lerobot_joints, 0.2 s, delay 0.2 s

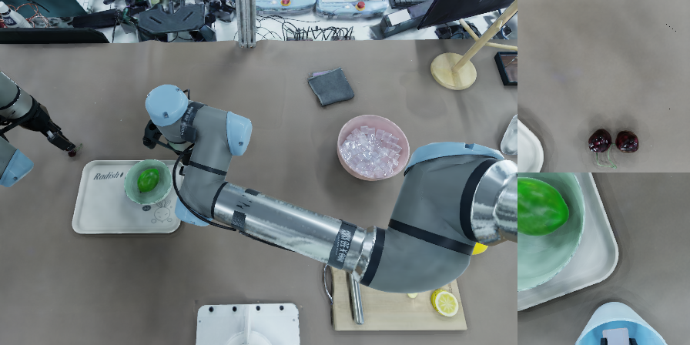R joints 28 -17 49 -81 109 0, 496 128 66, 0 -1 -100, 94 -35 1, 20. L joints -60 -107 -79 -112 -128 -173, 585 531 65, 0 0 -100, 73 69 0, 76. Camera 198 -31 823, 34 -1 -94, -2 -100 0
{"right_j1.pos": 28.5, "right_j2.pos": -17.2, "right_j3.pos": 48.7, "right_j4.pos": -80.7, "right_j5.pos": 108.8, "right_j6.pos": -0.1, "right_grip.pos": 23, "left_j1.pos": -59.8, "left_j2.pos": -107.0, "left_j3.pos": -79.4, "left_j4.pos": -111.7, "left_j5.pos": -127.7, "left_j6.pos": -173.2, "left_grip.pos": 87}

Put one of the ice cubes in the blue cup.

{"right_j1.pos": 28.3, "right_j2.pos": -17.1, "right_j3.pos": 47.9, "right_j4.pos": -79.8, "right_j5.pos": 108.7, "right_j6.pos": 0.0, "right_grip.pos": 0, "left_j1.pos": -59.8, "left_j2.pos": -107.0, "left_j3.pos": -79.4, "left_j4.pos": -111.7, "left_j5.pos": -127.7, "left_j6.pos": -173.2, "left_grip.pos": 87}
